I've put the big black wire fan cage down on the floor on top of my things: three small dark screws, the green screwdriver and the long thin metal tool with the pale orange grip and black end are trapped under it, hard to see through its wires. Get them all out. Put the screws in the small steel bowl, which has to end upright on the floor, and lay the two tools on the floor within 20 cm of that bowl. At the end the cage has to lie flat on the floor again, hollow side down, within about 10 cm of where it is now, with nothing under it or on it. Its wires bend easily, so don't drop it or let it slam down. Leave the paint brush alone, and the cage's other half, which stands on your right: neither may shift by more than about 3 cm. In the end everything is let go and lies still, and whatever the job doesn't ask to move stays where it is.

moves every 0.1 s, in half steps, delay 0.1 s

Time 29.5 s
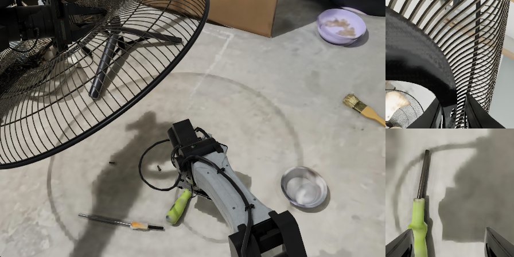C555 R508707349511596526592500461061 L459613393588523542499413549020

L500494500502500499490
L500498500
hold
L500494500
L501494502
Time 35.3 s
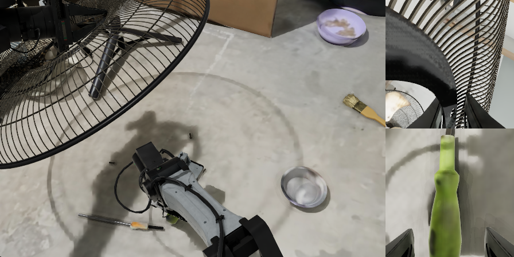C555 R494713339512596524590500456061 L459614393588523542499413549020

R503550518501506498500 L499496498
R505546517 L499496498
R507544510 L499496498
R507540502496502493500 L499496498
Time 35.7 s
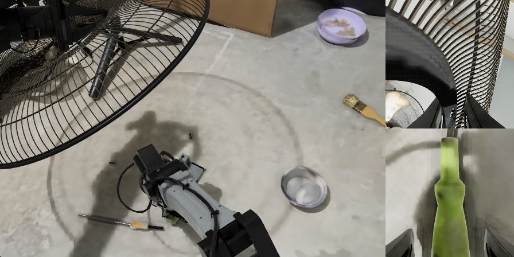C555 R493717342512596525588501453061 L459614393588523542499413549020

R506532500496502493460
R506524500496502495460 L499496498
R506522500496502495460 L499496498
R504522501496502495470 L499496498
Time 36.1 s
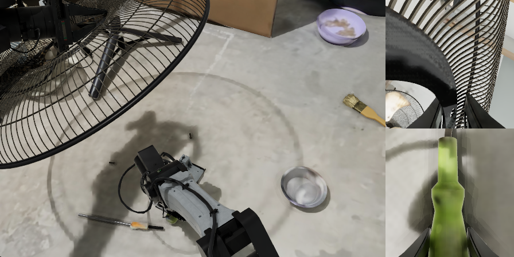C555 R494719342512596525588501453030 L459614393588523542499413549020

R504522501496502495470
R506522500496502495470
R504522501496502495490 L499496498
R504522501496502495490 L499496498
R504522501496502495490
R504522501496502495490
R504522501496502495490
R504520501
R504520501
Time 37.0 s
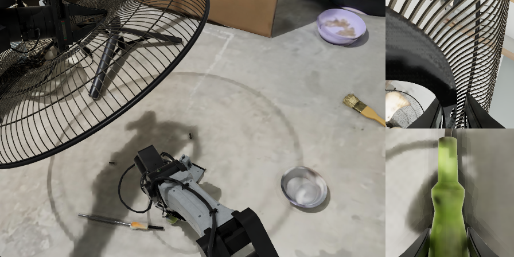C555 R494719342513596524588500452030 L459614393588523542499413549020

R506520498
R506520498
R502498493497506497490
R498478486497512497490
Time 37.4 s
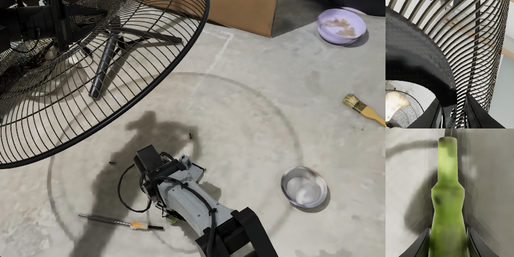C555 R494719342513596524588500452030 L459613393588523542499413549020

R495440476497520497490
R495402468498528499490
R526378455500534500490
R564370442502540499490
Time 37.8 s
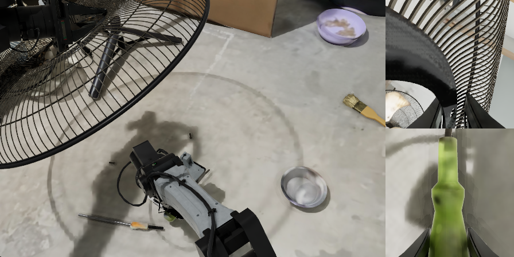C555 R493713341516596521582498443030 L459613393588522542499413548020

R623396435501546498490
R659424439501548498490
R681458443499550496490
R677476450499548496490
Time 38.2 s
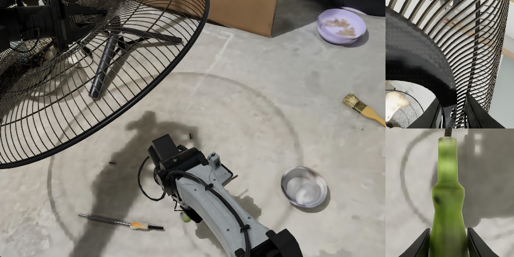C555 R510701333521596517567498426030 L459613393588523542499413549020

R664480454502544499490
R656478457506540500490
R651476462509538502490
R646478466510534499490
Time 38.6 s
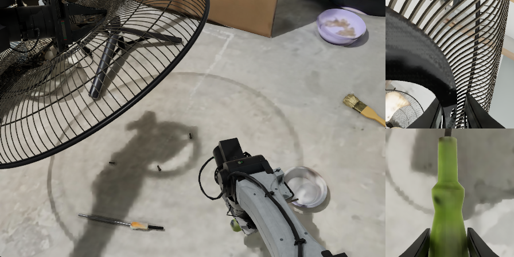C555 R538701325526596507543495410030 L459613393588523542499413549020

R619504474508524500490
R594530479508514500490
R553556489506502498490
R523568502508496500490
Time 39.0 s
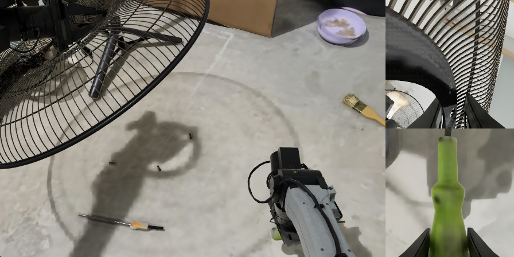C555 R559704319527596501525495403030 L459613393588523542499413549020

R504560513510492499490
R501554516510492499490
R499532517508494500490
R498512515508494500490
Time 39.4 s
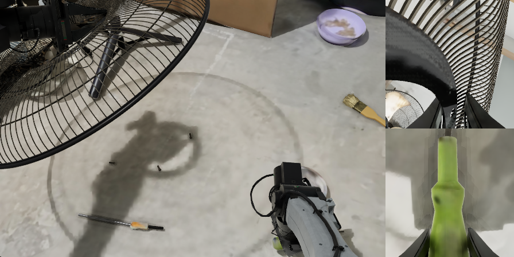C555 R561715318527596502526495403030 L459613393588523542499413549020

R498498513508494500490
R498496507504494501490
R498496501
R498496499
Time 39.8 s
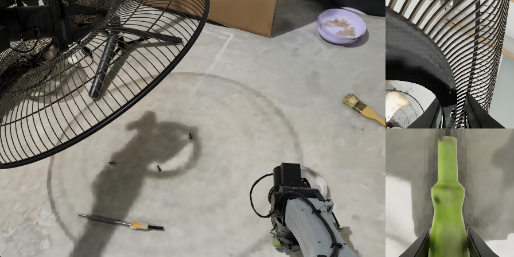C555 R561716320527596505526498403030 L459613393588523542499413549020

R496496499
R498496499
R498496499
R498496499
R498496499
R496496499
R498496499
R498496499
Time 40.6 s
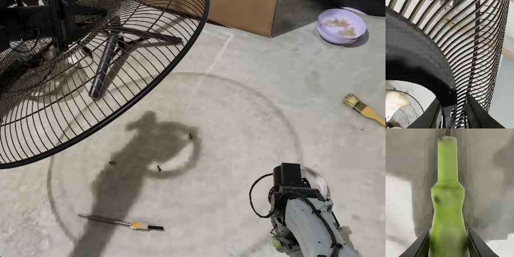C555 R561716320527596505527498404030 L459613393588523542499413549020

R498506499
R498516499
R498514499502498499522
R496508499502498499522
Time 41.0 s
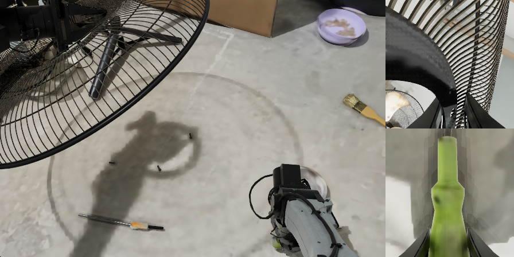C555 R561717319527596506528498404031 L459613393588523542499413549020

R496504501500500500520
R498504499
R499482496
R499460496
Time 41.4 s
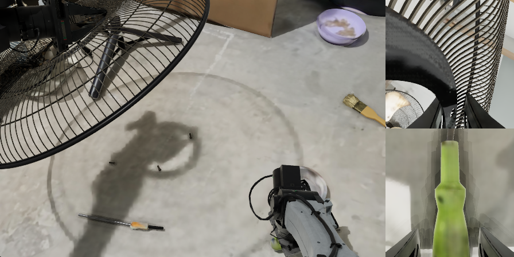C555 R561717320527596507528499404051 L459613393588523542499413549020

R498424499
R496392501
R479384500502490501500
R460396493500478500500
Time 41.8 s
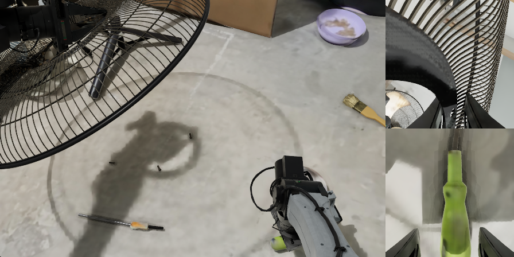C555 R561708322527596507528499404051 L459613393588523542499413549020

R435432486496456499500
R421460488494436500500
R417476493494424500500
R416484499496418501500
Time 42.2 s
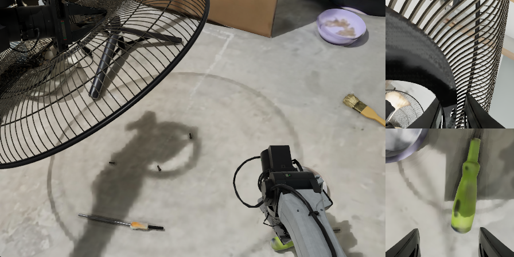C555 R552699323526596513548499412051 L459613393588523542499413549020

R413490500497416503500
R411494503499414502500
R409492510501412504500
R408490512504412505500
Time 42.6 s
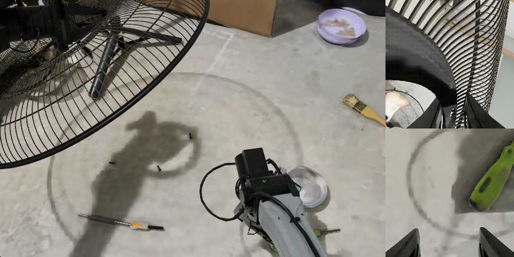C555 R540698323519596518579496439051 L459613393588523542499413549020

R406490513504412505500
R406490513504412505500
R404490513504410505500
R403490516504410507500
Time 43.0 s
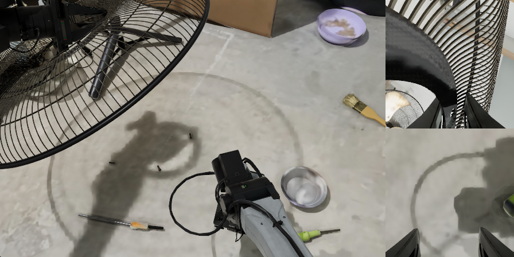C555 R527698324509597524597496477051 L459613393588523542499413549020

R400490521504410507500
R397490524504410507500
R394490523504408507500
R395490520502408508500
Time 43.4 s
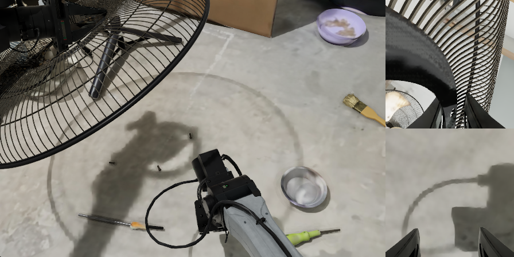C555 R515699326499597525598497519051 L459613393588523542499413549020

R396490516502408508500
R396490514502408508500
R396490507500408508496
R397492505498408507500
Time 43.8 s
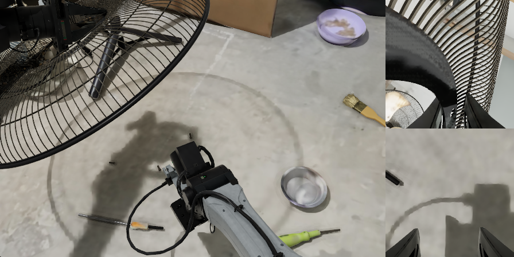C555 R501699331488597522581497559050 L459613393588523542499413549020

R400492500498408507500
R401494496495408506500
R404504491495406506500
R405512490495406506500
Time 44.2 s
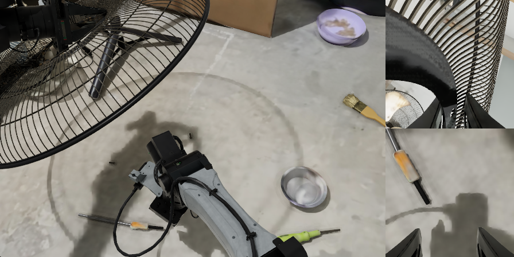C555 R486698334479597515549497587048 L459613393588523542499413549020

R416534485493432506500
R425548484493456504500
R444552481493476506500
R454544491496486507500
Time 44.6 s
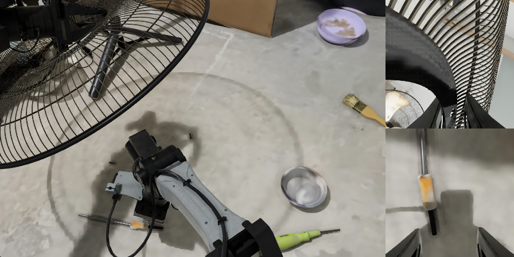C555 R475705335477597506520498598048 L459613393588523542499413549020

R467522495498492509500
R476512495496494509500
R480510489494494508500
R482510487494496508500
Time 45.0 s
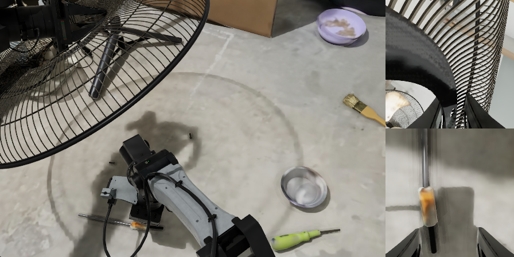C555 R473708335476597507517498598048 L459613393588523542499413549020

R483508486493496506500
R483508486493496506500
R485508486493496506500
R485508486493496506500
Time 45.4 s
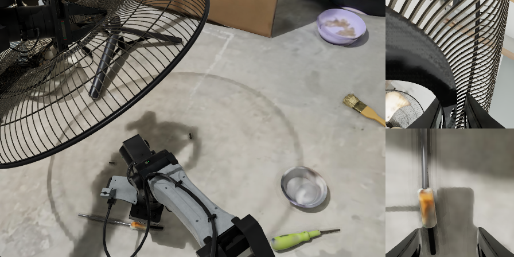C555 R472708335476597507517497598048 L459613393588523542499413549020

R485508486493496506500
R485508486493496506500
R485508486493496506500
R486508487493496504500
R489506491495496504500
R494504493
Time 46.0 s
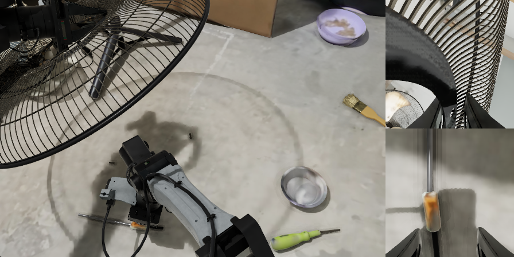C555 R471709334474596504516500599048 L459613393588523542499413549020

R497498497
R498496499
R498496499
R498496499
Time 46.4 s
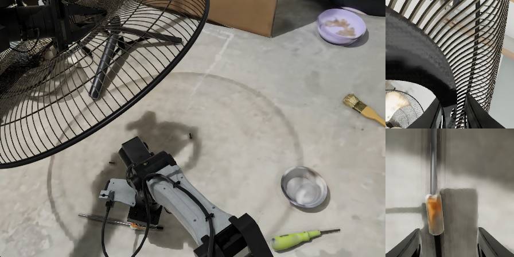C555 R471710334473596503515501599048 L459613393588523542499413549020

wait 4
R493510492500504500500
R488522481500510500500
R486530479500510500500
R486528487502512501500
R487516506507510502500
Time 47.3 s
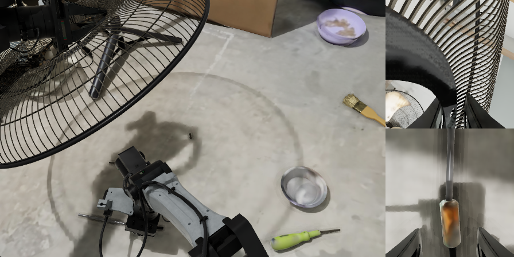C555 R469715329474597501516503599048 L459613393588523542499413549020

R492516515507510502500
R494520514506508500500
R495528512504508499500
R496536509503506497500
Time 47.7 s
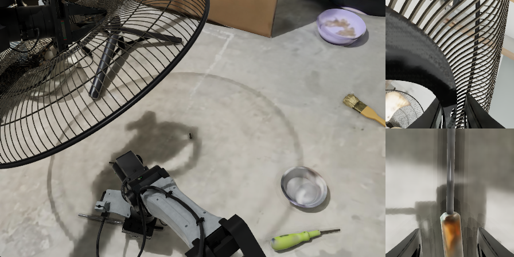C555 R467717330472596503517502598048 L459613393588523542499413549020

R498540507501506498500
R502530508501506498500
R504524507501506498500
R505522503501506496500
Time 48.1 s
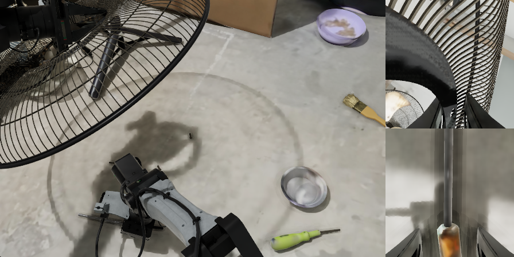C555 R466719330471596504518501598048 L459613393588523542499413549020

R507524502499506496500
R509520502498506494460
R508518500498506494460
R510518497498506494471
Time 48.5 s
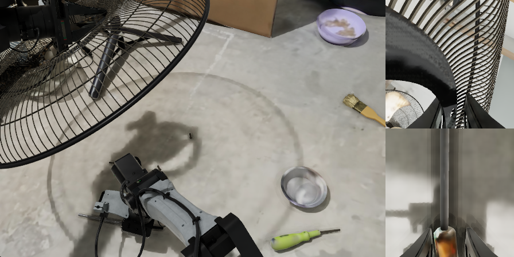C555 R465719331471595506518500598023 L459613393588523542499413549020

R512516497496504495484
R511518495496504493484
R511518495496504493484
R513518494496504493490
R511518495496504493490
R511518495496504493490
R511516495496504493490
R511518495496504493490
R512516497496504495490
R510516497498504494490
R512518497496504495490
R511518495496504493490
R519498492496514493490
R525476493496524493490
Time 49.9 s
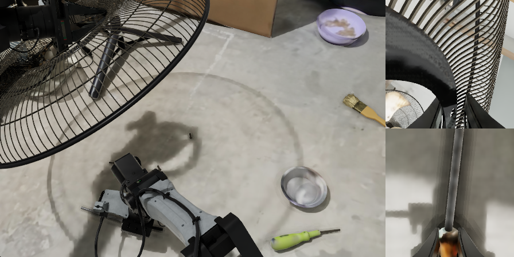C555 R465719331470595506518500598016 L459613393588523542499413549020

R535442492496538495490
R546408493498550494490
R571376508501564496490
R593360527503574497490
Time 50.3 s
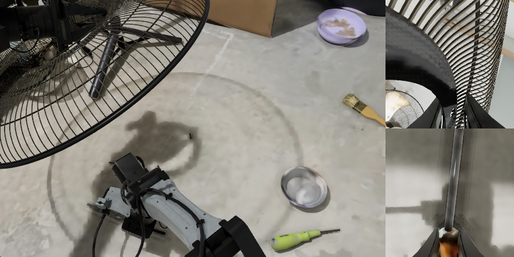C555 R468714329474596506532503595016 L459613393588523542499413549020

R623390556503582497490
R646424580503586497490
R657458590503586495490
R654472591503584495490
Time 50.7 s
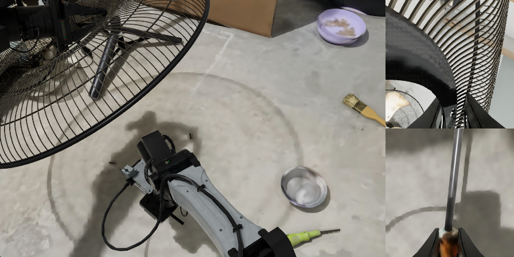C555 R486701337478596515564503576016 L459613393588523542499413549020

R647472590505582496490
R642470594508582498490
R643478596507582496490
R646492593503582495490
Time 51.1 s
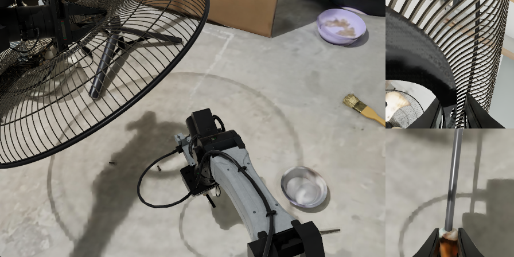C555 R509698351487596523589502545016 L459613393588523542499413549020

R647498588501582496490
R650498585499584496490
R652492585501584496490
R651490583500584494490
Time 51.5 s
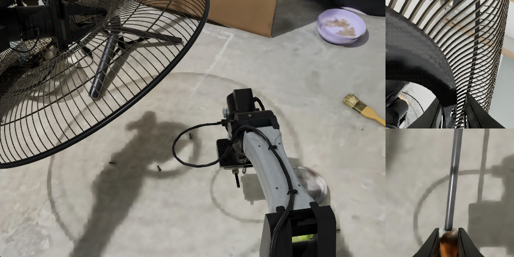C555 R530699365496596526600502507016 L459613393588523542499413549020

R646496566498582494490
R642502550496580495490
R617530524492564494490
R597550511492550494490
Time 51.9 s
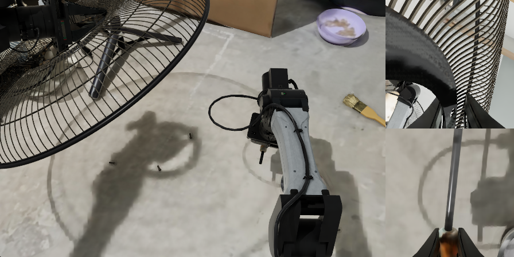C555 R551699379506596528595503470016 L459613393588523542499413549020

R564574506490534495490
R543582519494522495490
R528570523500514494490
R523552522506510492490
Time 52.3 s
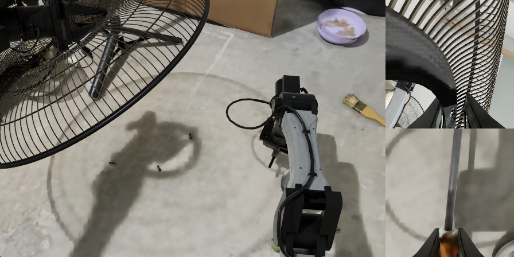C555 R560712380509598520590501456016 L459613393588523542499413549020

R522520519508508493490
R522502517510508491490
R518490511507508494490
R519490507507508494490
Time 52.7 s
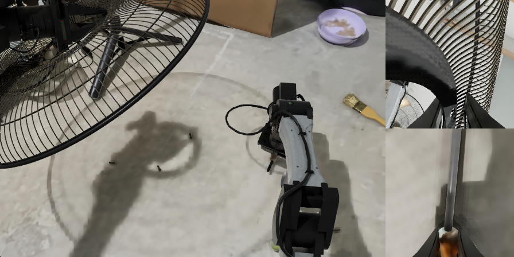C555 R560718382510597521589500455016 L459613393588523542499413549020

R518488505505506494490
R518488505505506494490
R518486503503506495490
R517486501503506495490
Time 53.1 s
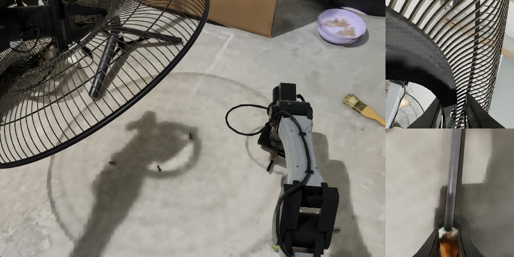C555 R560718382511597521589500455016 L459613393588523542499413549020

R518486503503506495490
R518486503503506495490
R518486503503506495490
R518486503503506495490
R516486504505506494490
R513488502503506495490
R513490502503506495490
R515490502503506495490
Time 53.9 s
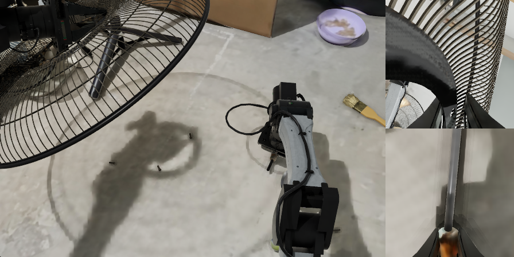C555 R560717382511597522589500455016 L459613393588523542499413549020

R515490502503506495490
R513490502503506495490
R513490502503506495490
R513490502503506495490
R515490502503506495490
R515490502503506495490
R513490502503504495490
R511490503503504495490
R509492504
R509492504
R511490503
R511490503
R511490503
R509492504
R509492504
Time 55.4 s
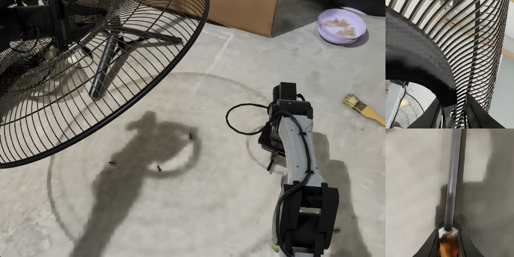C555 R561717382512597522589500454016 L459613393588523542499413549020

R509492502
R507492502
R507492502
R507492502
R507492502
R505492503
R505492503
R507492502
R507500502
R507508502
R505506503503502497522
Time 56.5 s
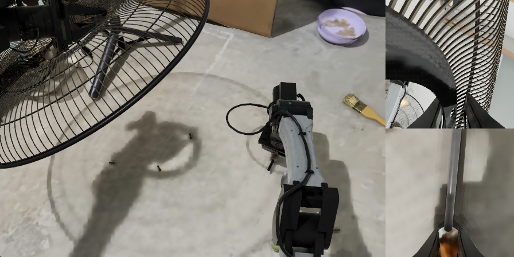C555 R561718382512597521588499453016 L459613393588523542499413549020

R505500503503502497522
R504494501502502499519
R502494501
R502472499
